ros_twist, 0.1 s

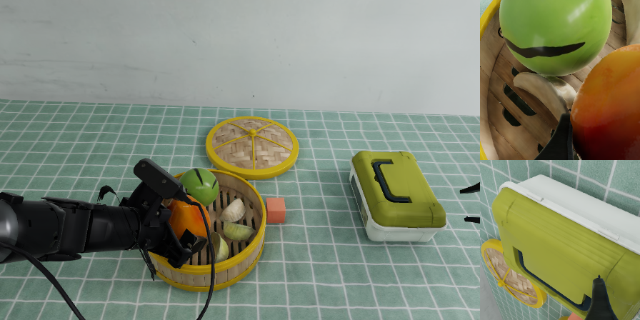R 402 -362 109, 50 44 -74, -80 -8 -59, 39. L 374 108 61, 53 -47 -70, -66 -75 0, 76. Camera 27 18 530, 74 0 -67, 2 -100 2

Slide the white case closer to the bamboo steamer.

right_twist: {linear: {x: 0.015, y: -0.022, z: -0.015}, angular: {x: 0.15, y: -0.08, z: 0.09}}
right_gripper: {position: 0.028}
left_twist: {linear: {x: 0.000, y: 0.000, z: 0.000}, angular: {x: 0.00, y: 0.00, z: 0.00}}
left_gripper: {position: 0.071}
